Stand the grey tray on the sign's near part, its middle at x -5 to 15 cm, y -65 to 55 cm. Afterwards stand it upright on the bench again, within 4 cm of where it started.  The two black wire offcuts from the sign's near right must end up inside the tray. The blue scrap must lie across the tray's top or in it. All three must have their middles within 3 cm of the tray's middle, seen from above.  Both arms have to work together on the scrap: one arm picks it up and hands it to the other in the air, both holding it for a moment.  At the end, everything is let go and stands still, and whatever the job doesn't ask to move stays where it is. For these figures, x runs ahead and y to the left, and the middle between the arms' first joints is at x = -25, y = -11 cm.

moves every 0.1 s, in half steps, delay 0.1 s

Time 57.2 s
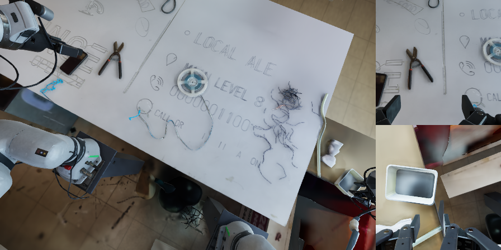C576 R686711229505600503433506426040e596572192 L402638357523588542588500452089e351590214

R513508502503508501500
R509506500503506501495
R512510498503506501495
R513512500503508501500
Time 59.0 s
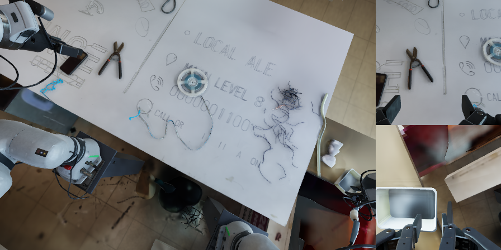C576 R693726224508599509426512434035e607580194 L402638357523588542588500452089e351590214

R505544502
R505536504
R505520506
R502512504
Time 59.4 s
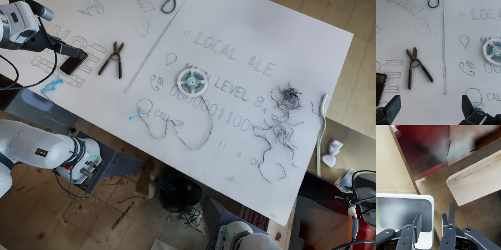C576 R693735224509599510426514434035e612585195 L402638357523588542588500452089e351590214

R501504502500500500466
R501504502500500500466
R501504502500500500469
R501502502500500500480
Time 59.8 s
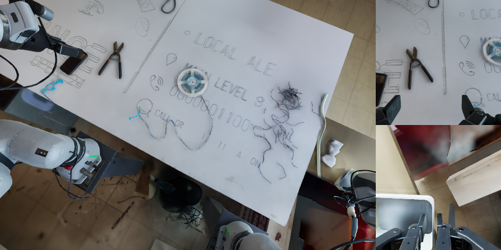C576 R694736224509599510426514434015e613585196 L402638357523588542588500452089e351590214

R501502502500500500491
hold
R501488502
R500476500
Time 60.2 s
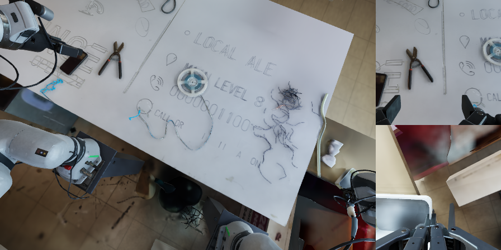C576 R694736224509599510426514434004e613585195 L402638357523588542588500452089e351590214

R499452498
R496440497
R496448497
R495466498
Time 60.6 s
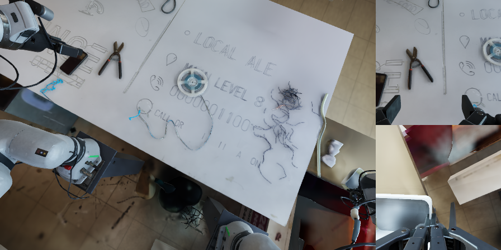C576 R694726225509599511426514434004e609581194 L402638357523588542588500452089e351590214

R495488496
R496496497
hold
hold
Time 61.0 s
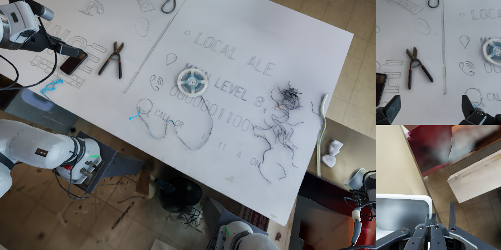C576 R694724225509599511426514434004e606579194 L402638357523588542588500452089e351590214

hold
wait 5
R487500505500496500497
R473498509500494500497
R454496520502488499497
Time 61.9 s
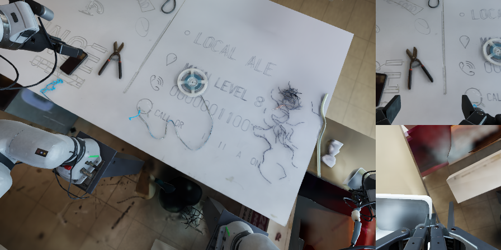C576 R692723225509599510427513432004e605578194 L402638357523588542588500452089e351590214

R443494525502484499497
R434496525502484499497
R437494526499484498497
R442494523501486497497
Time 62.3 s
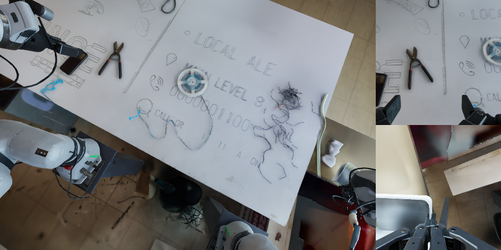C576 R680722230507599511436513425004e599575193 L402638357523588542588500452089e351590214

R440494524502484499497
R437496522502484499497
R440496522500486500497
R442496523500484500497
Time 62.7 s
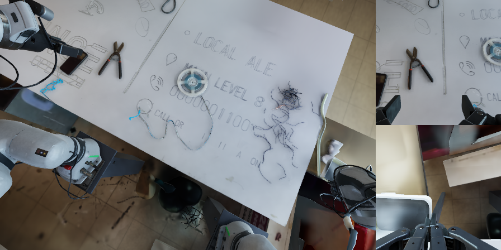C576 R667721235506599512445514418004e593571193 L402638357523588542588500452089e351590214

R442496523500484500497
R441496522502484499497
R438496523502484499497
R439496521502486499497
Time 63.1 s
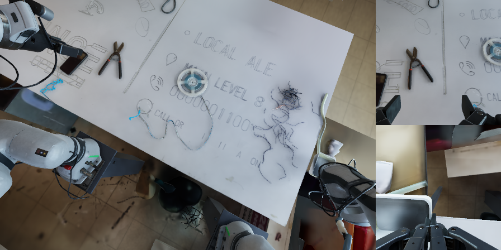C576 R654721240504599513455513411004e587568192 L402638357523588542588500452089e351590214

R439496521502484499497
R437496522502484499497
R439498521500486500497
R439498521499484498497
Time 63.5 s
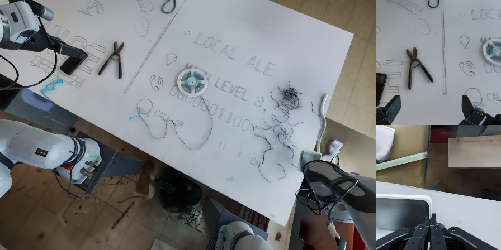C576 R640720244503599513466513407004e581566191 L402638357523588542588500452089e351590214

R439498521501484497497
R438498519502484499497
R439498516502484499497
R439498518500484500497
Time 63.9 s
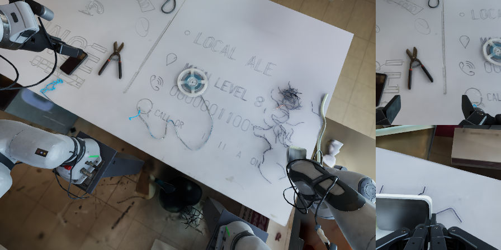C576 R627720248502599513478513403004e575565191 L402638357523588542588500452089e351590214

R437498517500486500497
R437498517502486499497
R437498517502484499497
R436500515502484499497
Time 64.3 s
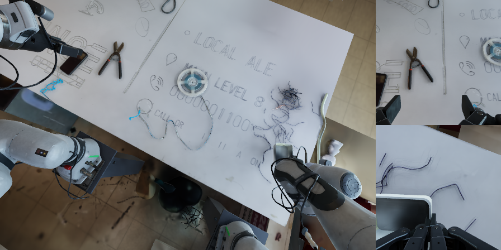C576 R614720251500599513490513401004e569564190 L402638357523588542588500452089e351590214

R438500514500486500497
R439500514502486499497
R437500513502484499497
R435502514502484499497
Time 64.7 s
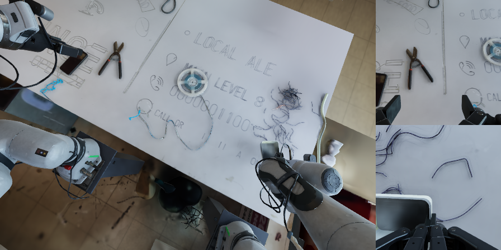C576 R600720254498599513501513401004e564563189 L402638357523588542588500452089e351590214

R437502513500484500497
R438500514500486500497
R437500513500486500497
R434502512502484499497
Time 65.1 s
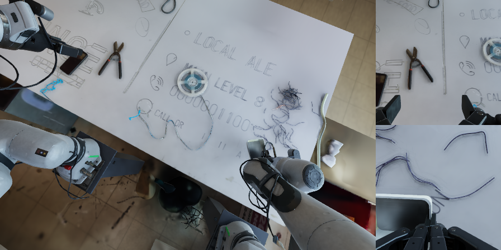C576 R586720257497599513513513402004e560563189 L402638357523588542588500452089e351590214

R434502512502484499497
R439510514502486499497
R444518513500488500497
R463534510500492500497
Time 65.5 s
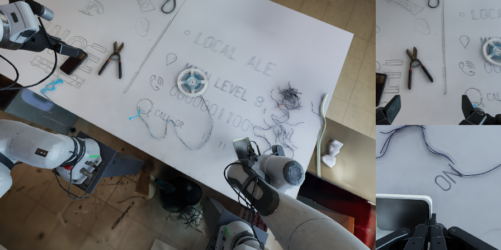C576 R573722259495599513525513404004e558563191 L402638357523588542588500452089e351590214

R476542510500494500497
R494542505
R498536505
R503520505
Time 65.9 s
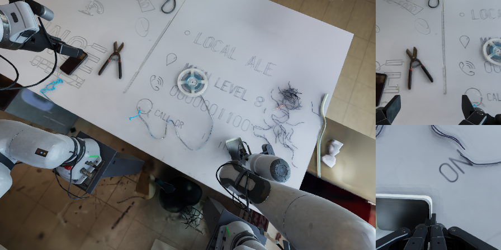C576 R568730260495599512528513405004e563566201 L402638357523588542588500452089e351590214

R503512505
R502504504503500501523
R501502502503500501523
R501502502500500500520e498502505
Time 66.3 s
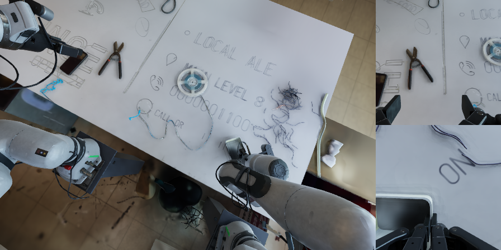C576 R568732260495599513528514405011e565568205 L402638357523588542588500452089e351590214

R499502503500500500510e491500505
R498476501500496500500
R504452495500494500500
R502444490497482499500
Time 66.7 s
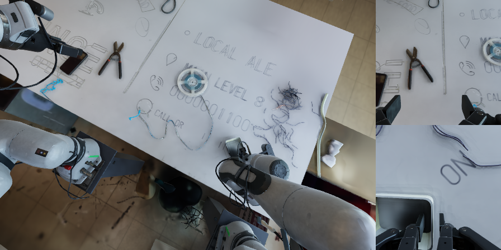C576 R569729260495599513530514406027e564567202 L402638357523588542588500452089e351590214

R495454491497470499500
R503474494496464500500
R512482494496464500500
R517490493497464499500
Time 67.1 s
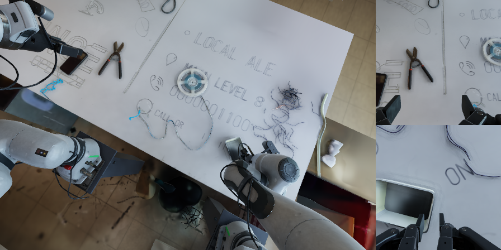C576 R570721258493599509551511414027e557563188 L402638357523588542588500452089e351590214

R519494493499464498500
R522500491498466501500
R526504489497466499500
R527506491497464499500
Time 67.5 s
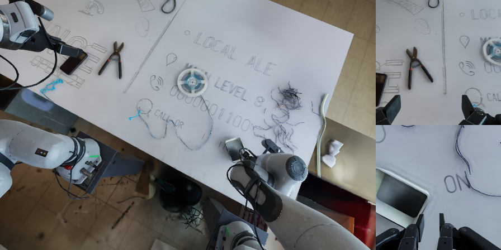C576 R575720256493600506572509431027e557563187 L402638357523588542588500452089e351590214

R527508491499464498500
R527508491499464498500
R528508492499464498500
R527510491499464498500
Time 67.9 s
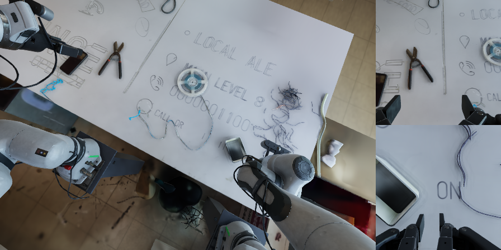C576 R581722253494600502588506453027e560563188 L402638357523588542588500452089e351590214

R528510492499464498500
R528512492499464498500
R526514493499464498500
R526516493499466498500
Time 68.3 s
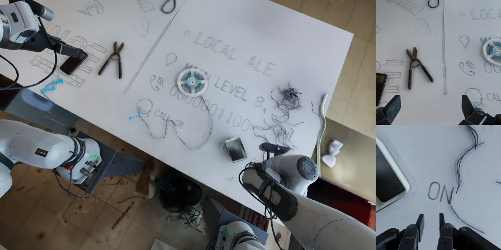C576 R586724251496600500598504479027e563563190 L402638357523588542588500452089e351590214

R524516494501466497500
R523518492501464497500
R521520493501466497500
R514514497502480499500
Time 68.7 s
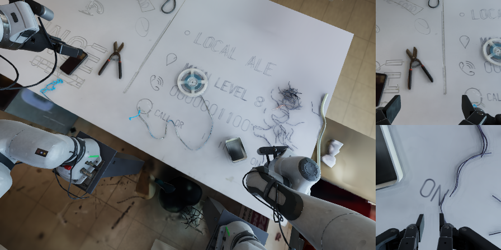C576 R591727249498600498600502506027e567564193 L402638357523588542588500452089e351590214

R512512501502484499500
R511510499502480499500
R512512498501482497500
R512512498500486500500
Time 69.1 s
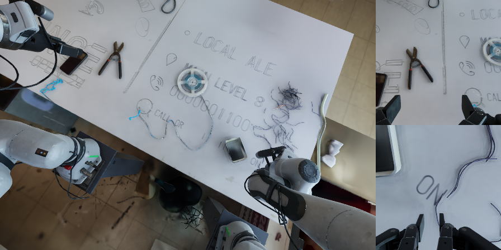C576 R594730248499600499598501520027e570565196 L402638357523588542588500452089e351590214

R511510499500486500500
R512510501502484499500
R511510499501484497500
R504506500500492500500
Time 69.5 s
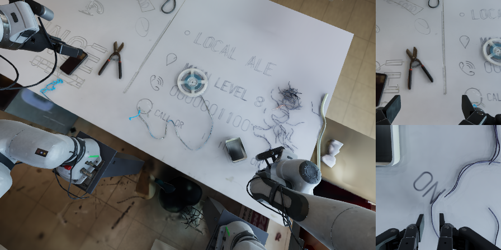C576 R596731248500600499595500531027e573566197 L402638357523588542588500452089e351590214

hold
R498500505
hold
hold
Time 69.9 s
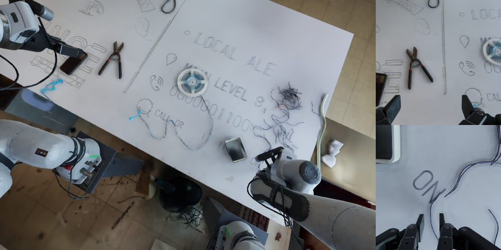C576 R596732247500600499594500533027e574566198 L402638357523588542588500452089e351590214

hold
R498506501502498499490
R496512500502498499490
R496512500502498499492
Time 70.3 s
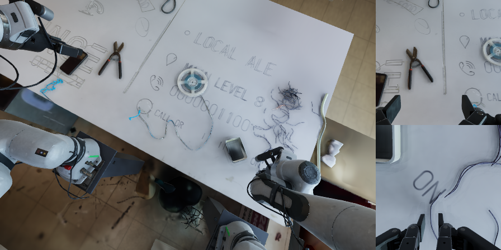C576 R596733248500600499594500534020e574567199 L402638357523588542588500452089e351590214

R497510499
R499508503
R498508501
R499506503
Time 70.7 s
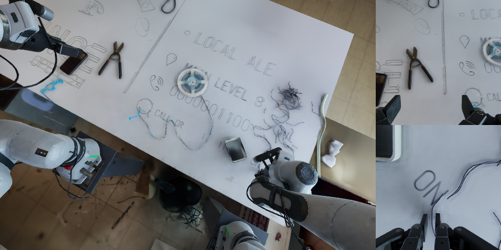C576 R595735247500600499594500535016e576568201 L402638357523588542588500452089e351590214

hold
R501502502
hold
R501504502
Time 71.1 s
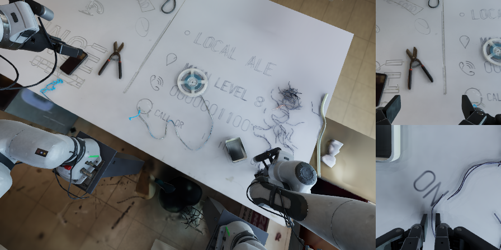C576 R595735247500600499594500535016e576568202 L402638357523588542588500452089e351590214

R499504503
R499504503
R498504501
R500504500
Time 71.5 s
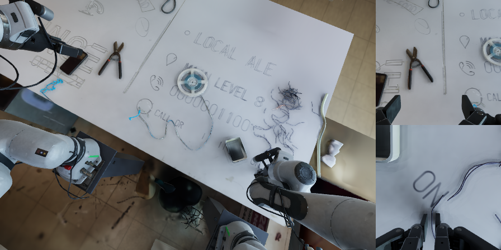C576 R595736247500600499594500535016e577569203 L402638357523588542588500452089e351590214

R500504500
R500500500
hold
hold
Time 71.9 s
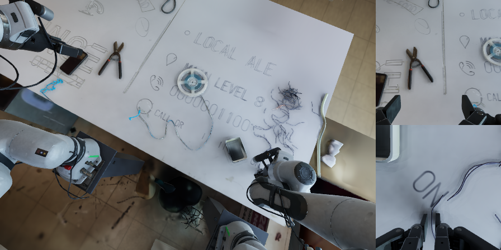C576 R595736247501600499594500535016e577569203 L402638357523588542588500452089e351590214

hold
hold
hold
hold
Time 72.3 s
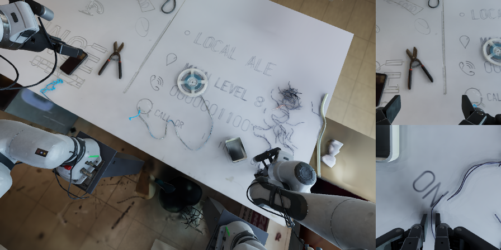C576 R595736247501600500594500535016e577569203 L402638357523588542588500452089e351590214

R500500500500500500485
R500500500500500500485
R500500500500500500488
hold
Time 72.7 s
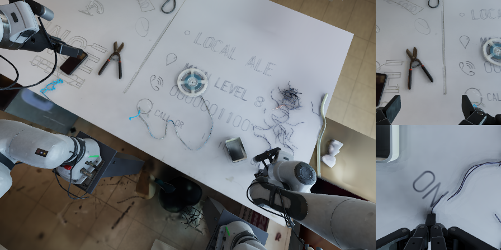C576 R595736247501600500594500535003e576568202 L402638357523588542588500452089e351590214

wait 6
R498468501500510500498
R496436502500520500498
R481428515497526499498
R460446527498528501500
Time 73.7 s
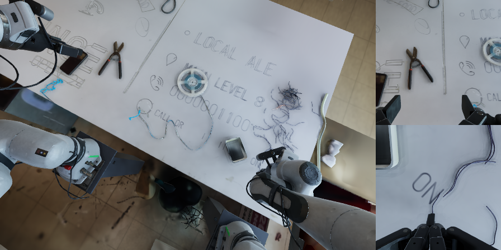C576 R595728248501600500597499524001e571565196 L402638357523588542588500452089e351590214

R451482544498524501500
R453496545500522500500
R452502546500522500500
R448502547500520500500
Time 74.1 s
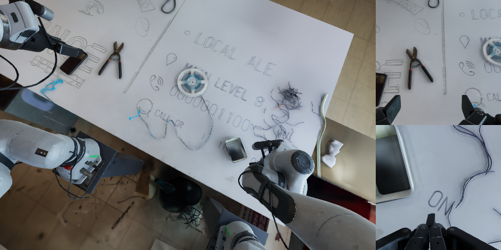C576 R585723257500600499600500506001e564564192 L402638357523588542588500452089e351590214

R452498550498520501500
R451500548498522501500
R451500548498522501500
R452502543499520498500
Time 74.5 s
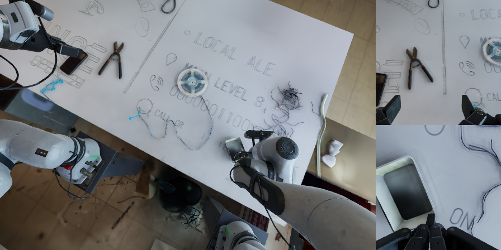C576 R575723267499600499600501490001e565565197 L402638357523588542588500452089e351590214

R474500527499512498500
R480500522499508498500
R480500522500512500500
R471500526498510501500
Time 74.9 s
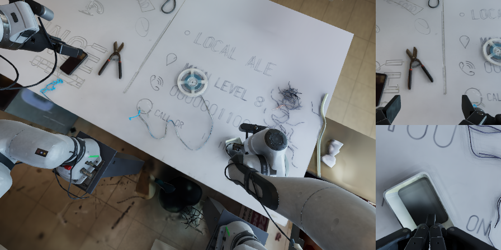C576 R568723273500600500598500480001e565566201 L402638357523588542588500452089e351590214

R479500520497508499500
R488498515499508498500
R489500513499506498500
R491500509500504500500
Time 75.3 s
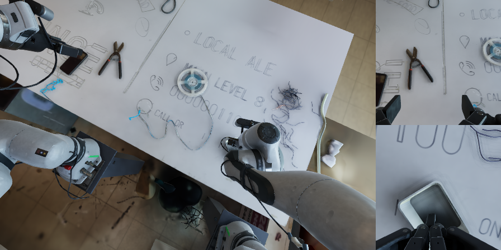C576 R564723277499600499597500475001e566567204 L402638357523588542588500452089e351590214

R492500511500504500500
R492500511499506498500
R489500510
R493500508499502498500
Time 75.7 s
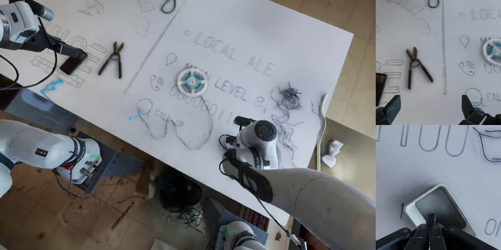C576 R561723279499600499596500472001e566568205 L402638357523588542588500452089e351590214

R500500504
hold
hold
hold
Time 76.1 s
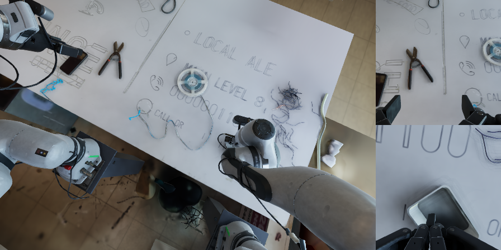C576 R561723279500600499596500471001e566568205 L402638357523588542588500452089e351590214

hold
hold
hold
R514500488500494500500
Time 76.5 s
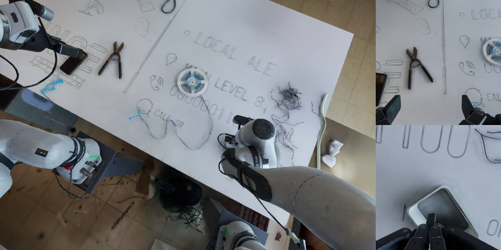C576 R561723280500600499596500471001e566568205 L402638357523588542588500452089e351590214

R527500475500488500500
R544498459500482500514
R546496454501478502505
R548498453501478502505
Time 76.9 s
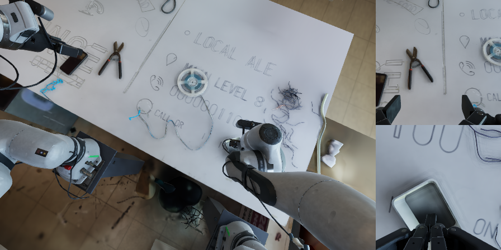C576 R567724274500600498598500481008e566567202 L402638357523588542588500452089e351590214

R548498453503478501500
R548498453502476499506
R548498453502476499500
R548498454500478500505
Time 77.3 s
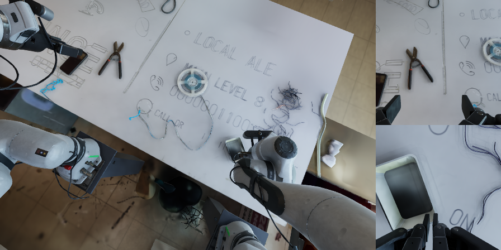C576 R577724264500600499600500499011e565565197 L402638357523588542588500452089e351590214

R549500452501478502500
R548506453500476500506
R545514456502478499500
R529512474502486499500
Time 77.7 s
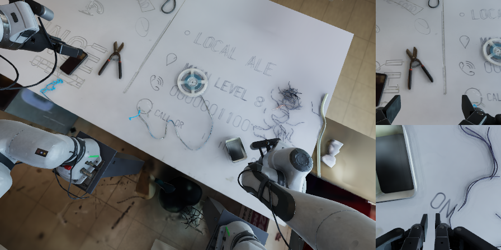C576 R587724255500600498599500516017e565564193 L402638357523588542588500452089e351590214

R522516482503488501500
R517518485500486500500
R521522480500488500500
R519518484500492500500
